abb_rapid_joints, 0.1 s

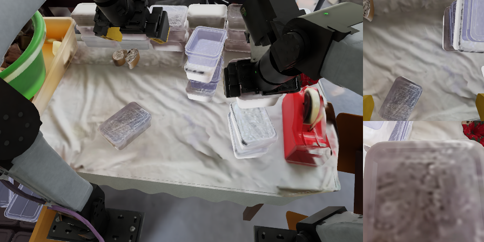R joints 31 73 65 -51 13 17, 287 -101 194, 54 6 -84, 17 -99 3, 83. L joints -10 92 100 -74 3 -4, 350 158 262, 39 -13 -91, -14 -99 8, 93. Camera -85 -8 566, 57 12 -81, 12 -99 -5
T_ROB_R: MoveAbsJ [30.6,72.9,64.5,-51.0,12.7,16.9], vmax, fine, tool0;
T_ROB_R: g_MoveTo 82.7;
T_ROB_L: MoveAbsJ [-10.1,91.6,99.9,-74.3,3.4,-3.8], vmax, fine, tool0;
T_ROB_L: g_MoveTo 93.0;

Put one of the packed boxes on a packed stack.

T_ROB_R: MoveAbsJ [29.0,66.1,56.5,-44.2,9.7,12.7], vmax, fine, tool0;
T_ROB_R: g_MoveTo 61.9;
T_ROB_L: MoveAbsJ [-13.1,96.7,103.7,-72.6,4.9,-6.2], vmax, fine, tool0;
